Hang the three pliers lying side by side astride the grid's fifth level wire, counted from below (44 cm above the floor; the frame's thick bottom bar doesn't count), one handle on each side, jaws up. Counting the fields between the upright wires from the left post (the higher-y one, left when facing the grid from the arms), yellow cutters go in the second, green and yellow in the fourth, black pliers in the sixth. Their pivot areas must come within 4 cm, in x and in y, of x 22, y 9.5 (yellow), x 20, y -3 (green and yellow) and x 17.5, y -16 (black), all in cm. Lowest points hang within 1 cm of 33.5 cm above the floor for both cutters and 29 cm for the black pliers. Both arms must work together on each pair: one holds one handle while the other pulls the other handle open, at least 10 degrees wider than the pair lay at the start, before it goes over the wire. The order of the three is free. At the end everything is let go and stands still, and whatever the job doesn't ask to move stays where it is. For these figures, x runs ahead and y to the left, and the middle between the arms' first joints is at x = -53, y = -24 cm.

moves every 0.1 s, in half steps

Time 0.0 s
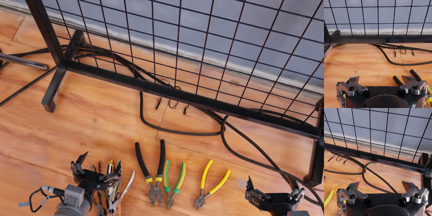C565 R569757318501562579600498501097e571698169 L461777340523555580596502471097e417701199

R488516500494508503460 L503494504507512509460
R478530499489516508460 L505488505513522518460
R464538501487520510460e463522526 L505488505515526522460
R462542502487522510460e466522529 L511486506517528522465
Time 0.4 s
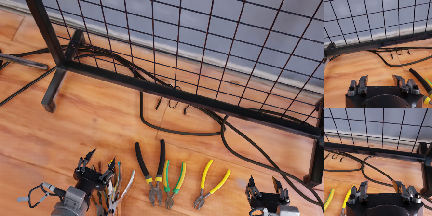C565 R565763317507568573599502489049e565701173 L462774341529551581589517457051e411699202

R458546500487522508467 L509488507516526524477
R457546498485524510481 L507488505518526524488
R457544498485524510494e447520534 L509486507519526521500
R460542502487524510500e459518537 L505490505518524524500
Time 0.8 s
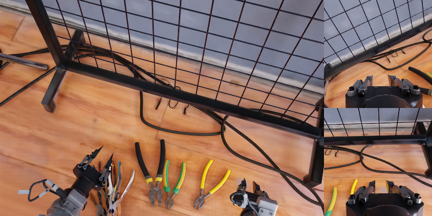C565 R559771317514575565596506473023e554705178 L464772342536546581577535446034e404697205

R460544502489522506500 L507488507520524523500
R458546500489524508500 L507486507522524523500
R455548499487526508500e489516546 L505490505522522523500
R460546500489526506500e512518551 L507488505520520523500
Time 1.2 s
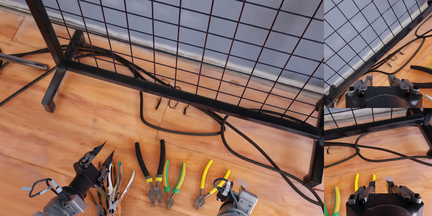C565 R551780317522581554588508453023e547708188 L465768344543539581557558442034e398694210

R462544500488522502500 L507488507522520523500
R463546496488522502500 L507484509523522521500
R459546498490524503500e514514563 L505490505522520523500
R461546498490524503500e518514566 L503490506522518523500
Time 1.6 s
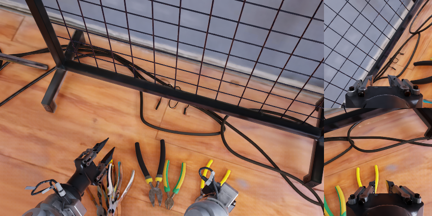C565 R544789317529585543577506436023e548711199 L467765345549533581537576446034e394693214

R480528499492512499500 L505494503514512512500
R484524498494510499500 L501496504512510510500
R479526497494516499500e507504544 L505494503514512514500
R475526498494514501500e511504549 L503492506514510512500
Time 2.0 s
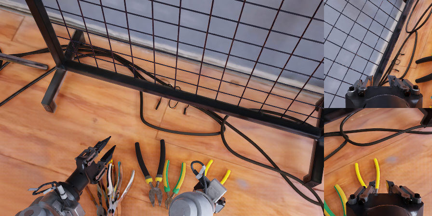C565 R540794317533587536569504428023e550712207 L468763346553529580526584452034e393692217

R486516500496506499500 L503494504509506509500
R493516497496506499500 L500498502509506507500
R490514498496508499500e515502530 L501496504509506507500
R488512498496508501500e522502535 L501498504509506509500
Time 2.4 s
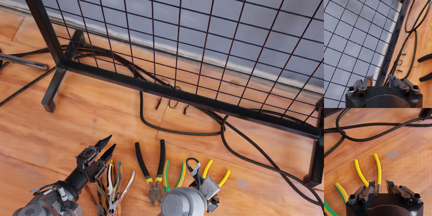C565 R537797317534588532565502424023e551713213 L469762346555527579519588457034e392691219

R494512501498504498500 L502496502509506509500
R497514496497506496500 L500498502507506507500
R491512497498508498500e513500530 L501496504507506507500
R490506500e527498532 L501496504505502505500
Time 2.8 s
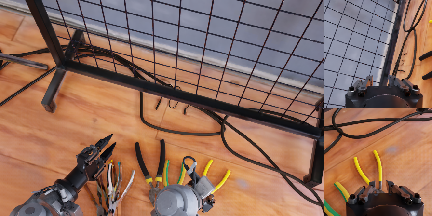C565 R535800316536589529561501421023e552713218 L469761346557525578514591461034e391691220

hold
R506502497
R503502495
R501502496
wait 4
R509516503
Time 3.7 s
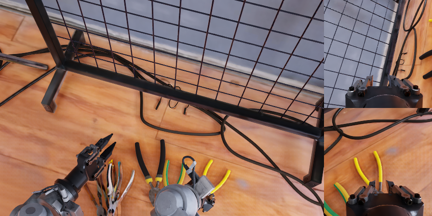C565 R536800316537588529561500421023e555712220 L469761347556525579513591461034e391691220

R515530508
R513524508e526496524
R509518509e530496528
R512518512
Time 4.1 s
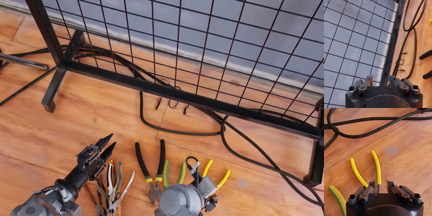C565 R539805317537588528561500421023e559712224 L469761347556525579513591461034e391691220

R509520509
R503512508
R501510510e522494525
R502512512e527494528
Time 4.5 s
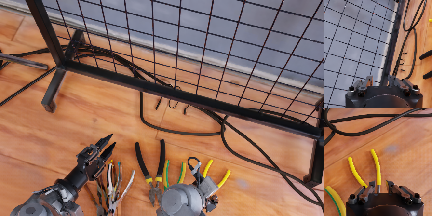C565 R539808317537589528560500420023e560711226 L469761347556525579513591461034e391691220

R510510513
R505514507
R501512508
R499504508500498502477e513496516
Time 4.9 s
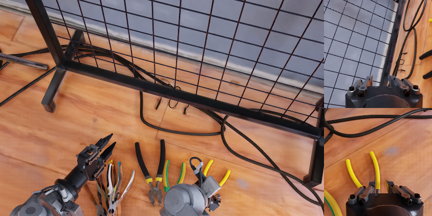C565 R541811318537589528561499421018e562711229 L469761347556525579513591461034e391691220

R495500507500498502477e512496514
R499498508502498500486
R497498505502500500492
R497498505502500500492
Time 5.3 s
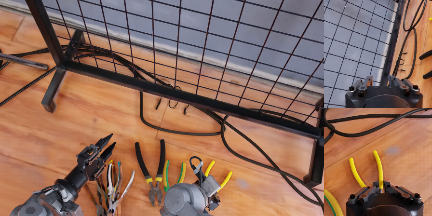C565 R541811319537589528561500421009e564710230 L469761347556525579513591461034e391691220

R497498505502498500492
R497498505
R497498505
R498500502
R498500502
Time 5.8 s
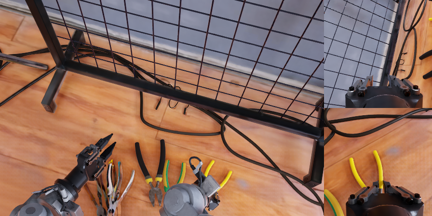C565 R541811319537588529562500421009e564710230 L469761347556525579513591461034e391691220

hold
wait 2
R500474500 L504498499505504503500
R500446500 L510496499509506507500
R493432507500494502492 L510498499511506506500
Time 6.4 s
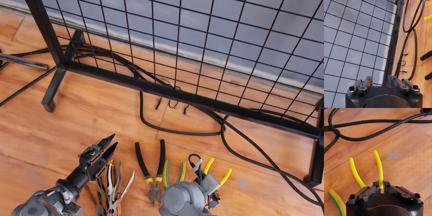C565 R540806320537588529562500422009e565710229 L470760346558524578510593464034e391691220

R484432517503486504492 L508498499511506508500
R486444514502486502492e536492509 L506500499507504507500
R477456520505478503492e539490514 L510496500509504507500
R467460533507468505492 L512494500514508510500
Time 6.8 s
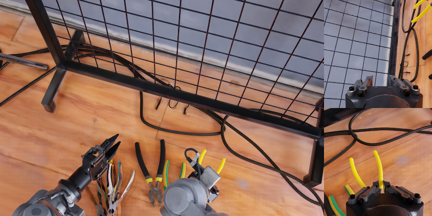C565 R536794323530589535571503430009e572709230 L473759346559521578504596472034e391691221

R459464537505464507492 L514496498514508512500
R457464539505464509492 L512498498514506512500
R460466541505464509492 L512496498514506510500
R461466538505464507492 L512496500514506510500
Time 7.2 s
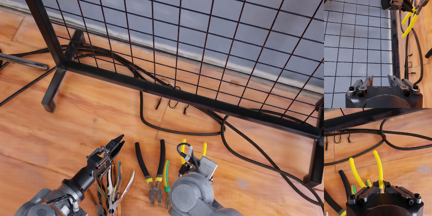C565 R526787331513589544587511452009e578707233 L476758345562517576494598482034e392692223

R459464539507464507492 L514496500514506512500
R457466539509464507492 L514496500516506512500
R459468539511466504492 L514494500516508510500
R461466538513466504492 L514496500514506510500
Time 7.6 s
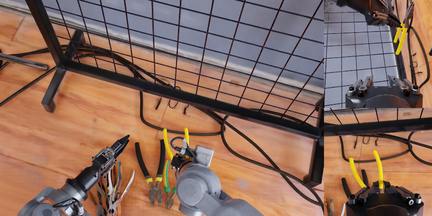C565 R515780340494585552596519480009e585703239 L480756345565513575485599496034e392692225

R459466537515466504492 L512496500514506510500
R463466538514466502492 L514496498516506510500
R461462534516466502492 L514496500516504510500
R465456536518468501492 L516498498516504510500
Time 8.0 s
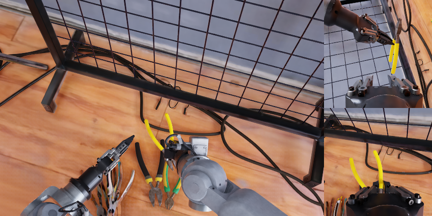C565 R506771347478578558597522508009e590698244 L483754345567509573478597508034e393693227

R472452527514472502492e536466535 L512496498513504508500
R481452521512478502492e533466533 L506498501509504507500
R488458516510484500492 L506500501507502505500
R491470507508488499492 L504500501505502505500
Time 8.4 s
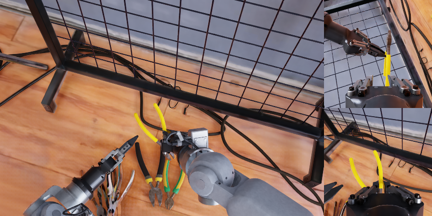C565 R502764351469573561595522523009e595693249 L485753344569507572474595515034e394693228

R491472507506490501492 L504502499505502503500
R495476507504494501492e517478518 L502500502505500503500
R499480506504496499492e517478520 L500502502503500504500
R499484504504496499492 L502500500502502502500
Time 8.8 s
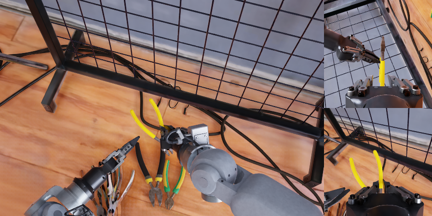C565 R500758353465571562593521529009e598690252 L486753344569507572472594519034e394694228

R498488502502496500492 L502498502504502501500
R499484504502496500492
R499482506504496499492 L500504502502500502500
R499486504e512482514
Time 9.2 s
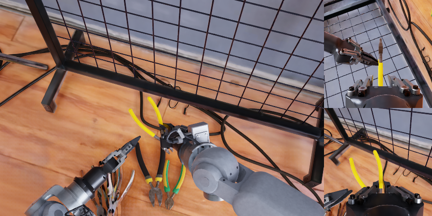C565 R500756353463570562592521532009e599688253 L487753344570505571471593521034e394694229

R498494502e510484513
hold
R504502499
R506500501
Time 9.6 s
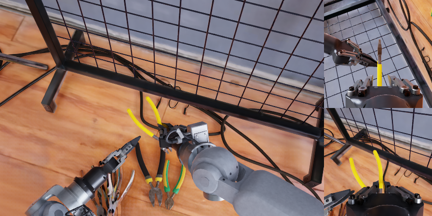C565 R499755353463569562592521533009e600687255 L487753344570505571471593521034e394694229

R507500503
R504500501
hold
hold
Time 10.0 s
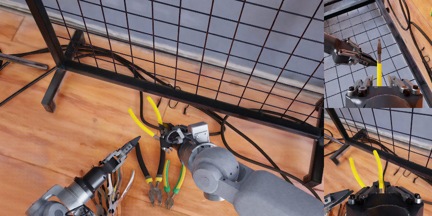C565 R500755353463569562592520532009e600687255 L486753344570506571471593521034e395694230

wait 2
L514498514504502501500
L529496530506506501500
L534496535
L527502530
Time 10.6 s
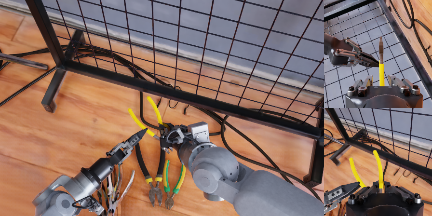C565 R500755353463569562592520532009e600687255 L491752349572503570471592525034e398696234

Re508488511 L523506519
Re508486513 L512504510
L502504502500500500467
L498504498500500500467
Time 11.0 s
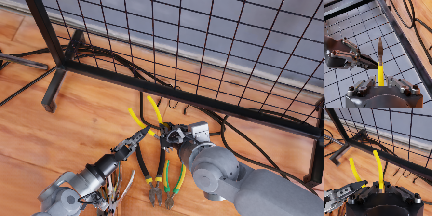C565 R500755353463569562592520532009e601685256 L494752352572503570471593525022e400698236

L500502498500500500479
L500500500500500500490
L500500500500500500490
L500500500500500500490
